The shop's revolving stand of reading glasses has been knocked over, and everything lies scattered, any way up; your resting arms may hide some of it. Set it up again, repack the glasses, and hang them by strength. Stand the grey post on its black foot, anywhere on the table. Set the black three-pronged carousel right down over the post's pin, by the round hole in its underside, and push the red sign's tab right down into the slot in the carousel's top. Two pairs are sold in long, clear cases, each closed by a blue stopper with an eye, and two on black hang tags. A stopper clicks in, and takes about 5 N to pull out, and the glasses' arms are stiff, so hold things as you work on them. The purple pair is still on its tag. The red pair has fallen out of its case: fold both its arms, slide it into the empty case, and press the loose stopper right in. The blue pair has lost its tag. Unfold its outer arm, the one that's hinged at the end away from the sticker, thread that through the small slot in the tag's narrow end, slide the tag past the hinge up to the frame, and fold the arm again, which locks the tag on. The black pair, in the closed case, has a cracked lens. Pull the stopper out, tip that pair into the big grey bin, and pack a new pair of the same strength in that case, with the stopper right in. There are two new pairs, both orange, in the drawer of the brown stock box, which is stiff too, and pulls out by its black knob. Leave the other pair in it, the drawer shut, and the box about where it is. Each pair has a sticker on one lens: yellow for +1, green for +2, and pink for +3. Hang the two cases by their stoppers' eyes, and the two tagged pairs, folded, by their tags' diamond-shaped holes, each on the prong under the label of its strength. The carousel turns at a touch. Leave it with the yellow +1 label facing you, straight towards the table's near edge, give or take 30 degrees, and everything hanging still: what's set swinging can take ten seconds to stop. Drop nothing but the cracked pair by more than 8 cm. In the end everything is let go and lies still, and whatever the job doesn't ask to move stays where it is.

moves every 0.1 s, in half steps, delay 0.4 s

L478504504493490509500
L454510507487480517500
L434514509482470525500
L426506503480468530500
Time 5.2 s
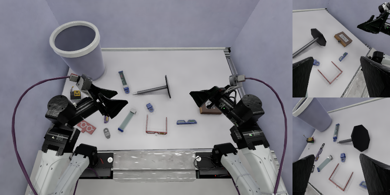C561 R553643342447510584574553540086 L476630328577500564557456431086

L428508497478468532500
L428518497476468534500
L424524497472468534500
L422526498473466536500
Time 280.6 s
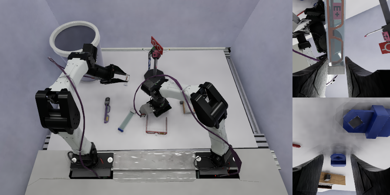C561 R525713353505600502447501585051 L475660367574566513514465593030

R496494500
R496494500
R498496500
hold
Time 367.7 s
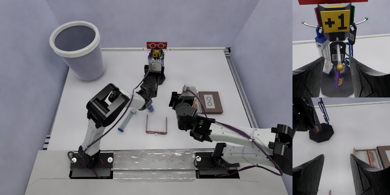C561 R538665351502514599600502498049 L511667399512488598599499488046

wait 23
R522478500 L497500482
R544456501 L495500464
R560438500 L492502450
R552446500 L491498453
R548450503498498494500 L492480446
R546454503495496490500 L490466445508498493500
R558444504495496490500 L486466439508498493500
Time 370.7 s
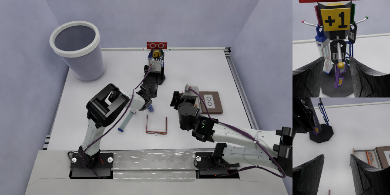C561 R543660351502513599600506497049 L511670397512490599599500488046

R546448501497496492500 L488470449506498496500
R544446499497494492500 L488474449506498498500
R544450501493492490500 L486478449506498498500
R556442502493494490500 L484482441
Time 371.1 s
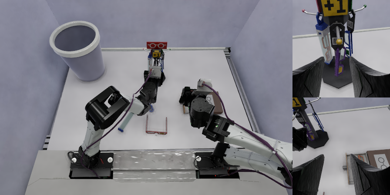C561 R550654352503512599600506496049 L511671392513490599599500487046

R542454501495494492500 L486482451
R518470495496490494500 L490486449496506504490
R498494496495490492500 L494492446489516513490
R494500498495492492500 L496504438479524522493
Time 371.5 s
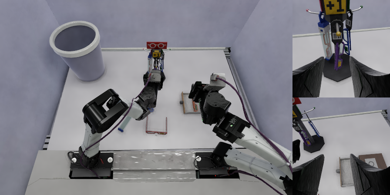C561 R560644352505512599600506494049 L510670384513489599599500487046

R496498502498496494500 L505516433474532528500
R498494502 L513534433468538532500
R498492502 L517556431465542539500
R500492502 L517568429461542541500
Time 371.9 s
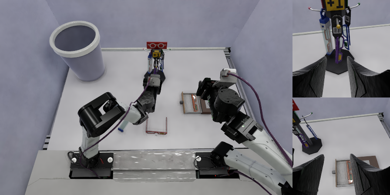C561 R563640351503512599600506497049 L509668377517492598599503484037

R500490502 L515572425461544541500
R502492502 L514572423459544541500
R500496500 L510570421461542541500
L508570419461542541500
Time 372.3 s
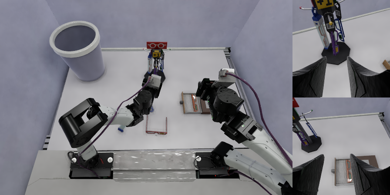C561 R563640351502513599600504498049 L510667371530503595595510470037

L508562419461542541500
L510552421463542539500
L513538425467542537500
L515530427468542534500
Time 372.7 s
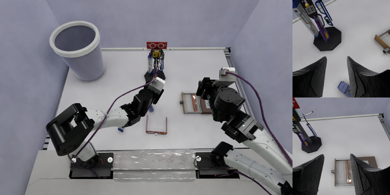C561 R563639352501513599600504498049 L512674362546527585584519449037

L511530425468544534500
L509530425466544535500
L506530423466544535500
L506530421466542535500
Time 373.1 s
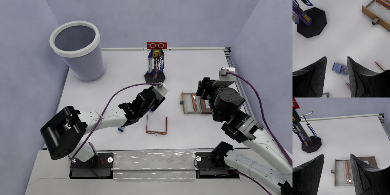C561 R563639352501513599600504498049 L514682353553549569569522432037

L506538419467544537500
L502548420465544539500
L498556420463544541500
L496554418463542541500
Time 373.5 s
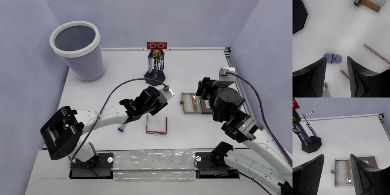C561 R563639352501513599600504498049 L515684346556563554555520419037

L496548418463542539500
L496544416463544539500
L492544416463544539500
L487536433472532530500
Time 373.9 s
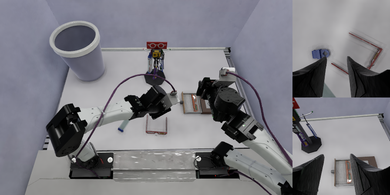C561 R563639352502513599600504498049 L518687337554577534537515408037

L485532435472530528500
L484528439474528526500
L492524444474528526500
L491522453479522520500
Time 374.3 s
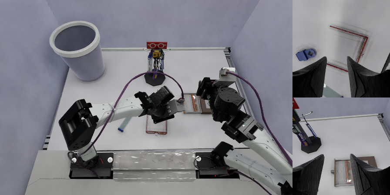C561 R563639352502513599600504497049 L520693328544589512517505401037

L487522453479520520500
L483518457481518517500
L489516459481518517500
L491516459481520517500
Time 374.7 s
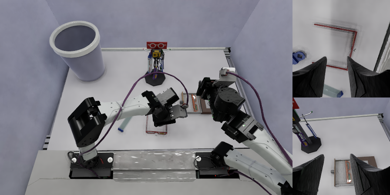C561 R563639352502513599600504497049 L520695323537593500507498400037

L491516457481520517500
L489516457481518517500
L485514463483514515500
L486510467487510513500
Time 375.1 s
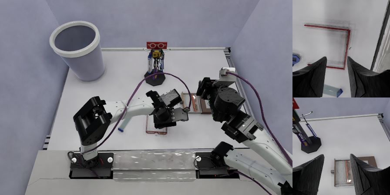C561 R563639352502513599600504497049 L520697321532595494501494400037

L484508473489508509500
L488506475490508507500
L488506477490506507500
L488506477490506507500
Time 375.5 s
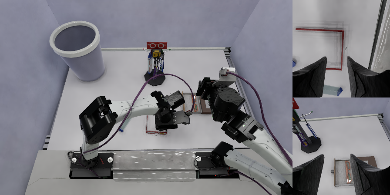C561 R563639352502513599600504497049 L520698318528595490497490401037

L491506481490506507500
L493506486492504505500
L495504492
hold
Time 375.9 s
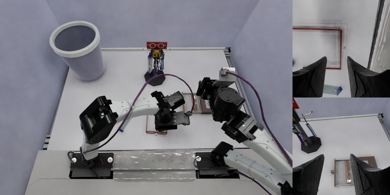C561 R563639352502513599600504497049 L520698317526596487495488401037

hold
hold
hold
L500516502502500502500
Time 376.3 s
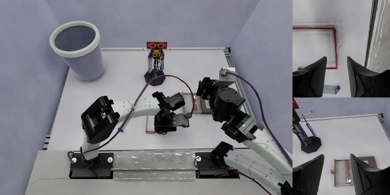C561 R563639352502513599600504497049 L519699315524596484494485401037

L498530500504502504500
L498534500504502506500
L496542498504502506500
L494546500504500506500
L492544505506500506500
L490540505506500504500
L492538507506500504500
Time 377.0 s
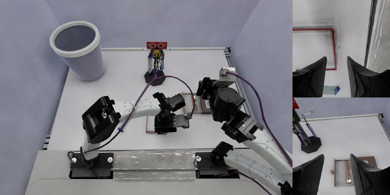C561 R563639352502513599600504497049 L519701314523596483493484402037

L490538505506498504500
L492538507506498504500
L490538505504498504500
L490532505504498504500
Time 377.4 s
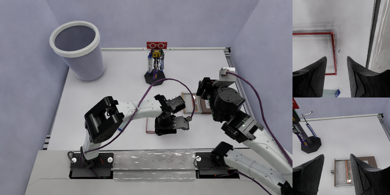C561 R563639352502513599600504497049 L519704314522596483492484402037

L490526505504498504500
L490522505504498504500
L488522503504498504500
L488522503504498506500
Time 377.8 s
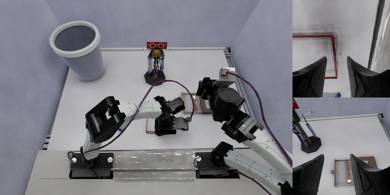C561 R563639352502513599600504497049 L519706314522596483492484402037

L488518503504498506500
L494510504
L498504502
hold
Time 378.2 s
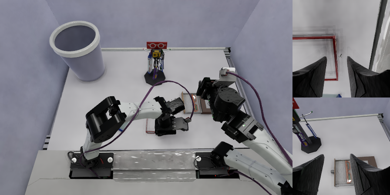C561 R563639352502513599600504497049 L519707314522596484492485401037

hold
L500500498498500500464
L500500498498500500464
L500500498498500500476
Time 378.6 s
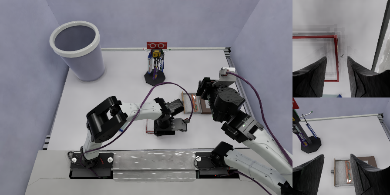C561 R563639352502513599600504497049 L518709315520597485493487401037

hold
hold
hold
hold
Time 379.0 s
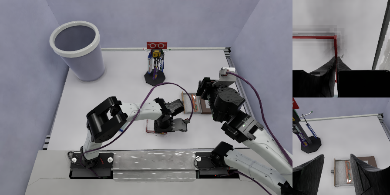C561 R563639352502513599600504497049 L518709315520597486493487401003

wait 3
R483498493497494514484 L498472498
R465496484496488528484 L496444498
R454492479497484538488 L471430494493494492498
R450490476495482540500 L449418494491488485498
R456486477497484540500 L435412493490484479498
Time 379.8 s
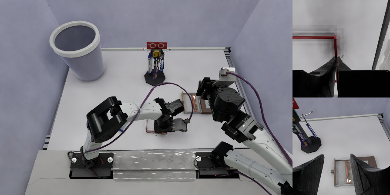C561 R563639352502513599600504497046 L518709315520597486493487401003

R452486475495484542500 L424406497486476473498
R448482472495482548500 L428408501482474471498
R458482475497486538500 L450432498484480477498
R456484475495484540500 L466434498480478475498
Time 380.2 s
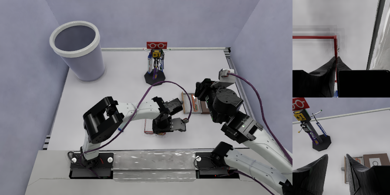C561 R557640350494515599598519503034 L512704313523596482495483402003

R454484473495484544500 L480436499476476474498
R446484470494480551500 L484426505472472468498
R440484468494478555500 L487414513471466464498
R436488469494478555500 L491406513471466462498
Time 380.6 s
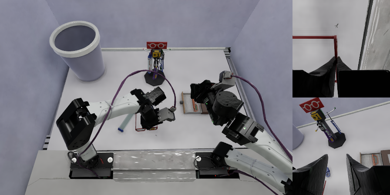C561 R551638347484514598592537510034 L504693316537591481506478403003

R436492469494478555500 L499402508471468460498
R436492469494478555500 L501400508471468460498
R438488470494480557500 L503396514471468458498
R440484470494480559500 L505390516473468456498
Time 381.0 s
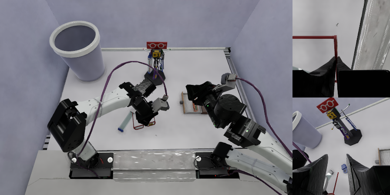C561 R543635342473510596580557516034 L502686319552582478518464408003

R438482470494480559500 L505386520475468456498
R438480470494480559500 L508382522477468454498
R438480470496480558500 L508380524479466453498
R438482470496478558500 L510378527481466453498
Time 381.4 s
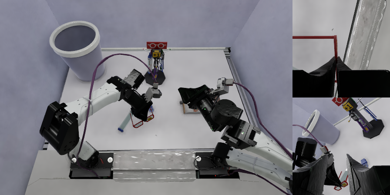C561 R534635338462505592563575521034 L500677322567570477527448419003

R442480472496480558500 L508380527481466453498
R444474472496480560500 L506384526481468453498
R444470470496480560500 L504392526479468453498
R446470470496480562500 L502396526477468456498
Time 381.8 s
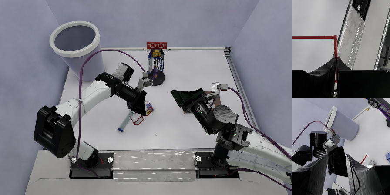C561 R526634334454498589543587524034 L500667326580557481531434432003

R450468470496480562500 L500394528479466455498
R470466478497486548500 L500390528481466455498
R491466485501492536500 L498386530483466455498
R507466491502496524500 L498406522491476465498
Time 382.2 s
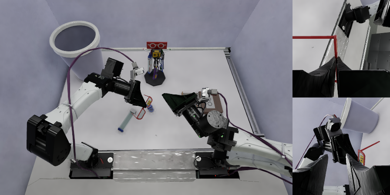C561 R515634330446488583515596524034 L500653331592539493530419449003

R512474493501498516500 L498410522494478468498
R508492493501498508500 L495418520496480470498
R506498494 L493424519494478472498
R504502496 L491436515500482478498
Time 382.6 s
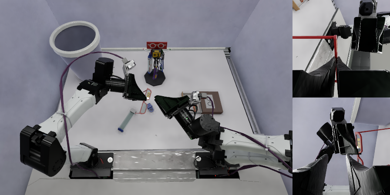C561 R510632328445480581498597523034 L500643335597523505523409465003

R500504496 L491438515503482482498
L491444517505482484498
L491450517505480486498
L489454517505480486498
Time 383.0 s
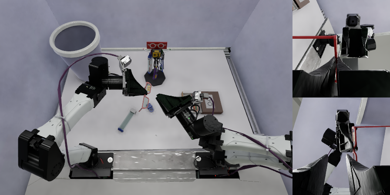C561 R511631328446477581494597523034 L501637337598514510517405474003

L489454515507480485498
L489452515507480485498
L489452515507480487498
L489458513509484489498
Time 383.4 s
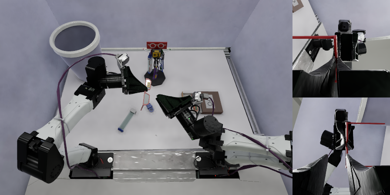C561 R511631328445477581494597523034 L501632339598509515512403480003

L489464509511486491498
L490470507514488493498
L490474507514490495498
L490474505514490495498
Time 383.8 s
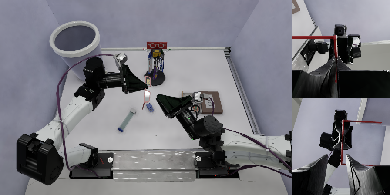C561 R511631328445477581494597523034 L501630340598506519509402484003

L490474505514490495498
L490476503514492497498
L492482503510494497498
L496494504
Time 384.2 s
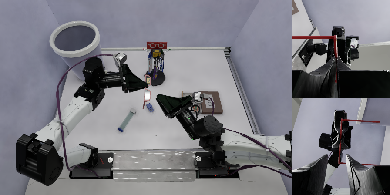C561 R511631328445477581494597523034 L501629340598505520508402485003

L500502504
L502506504
L502506502
L502506502
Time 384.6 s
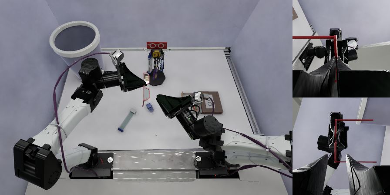C561 R511631328445477581494597523034 L499625340597502524507402479003

L502506500
L502506502
L502506500
L502506500
L502506500
L502506500
R488494501498494500492 L500504500
R476488502498488500492 L500504500
R470486500498488500492
R466480500498490502500
R470470504498494504500
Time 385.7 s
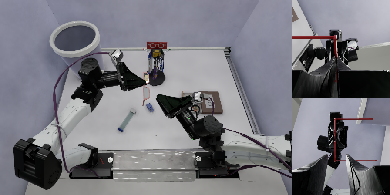C561 R511631328445478580494597523032 L499625341597501525507403479003

R480462505501496508500
R482462503501496508500
R480466501501498508500
R478466502501498508500
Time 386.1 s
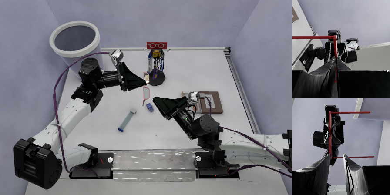C561 R507633327440481578497598521025 L499626341597501525507403478003

R480466503501500510500
R488462503501500512500
R492460503503500512500
R492460503503500510500
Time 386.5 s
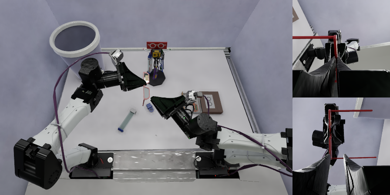C561 R505633327439482577497598521025 L499626341597501525507403478003

R492460501503500510500
R492460501503498510500
R494462500503498510500
R494462498503498512500 L504500496
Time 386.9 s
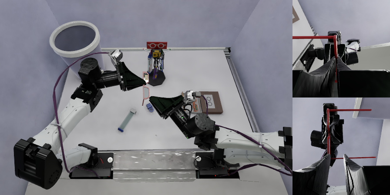C561 R504634328440482578497598521025 L499626341597502525507403479003

R496464496503496512500 L506500494
R500466496503496512500 L505500492
R502470496503496512500 L505502490502506502498
R504474496503498510500 L505502488502506502498
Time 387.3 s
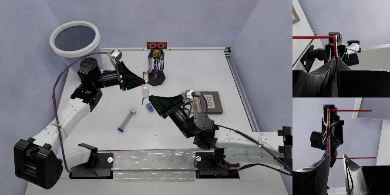C561 R503633328440483578498598520024 L498626342596502527507402479003

R506492498 L505500490502506502498
R506518502 L502498494
R506516502 L502498494
R506516502 L502498496
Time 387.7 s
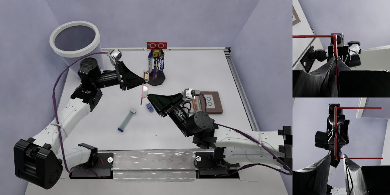C561 R502628328440479577493597521024 L498626342596502528508402480003

R506516502 L502498496
R506516502
R506514504
R504512504 L498494502
R502510504 L496492504
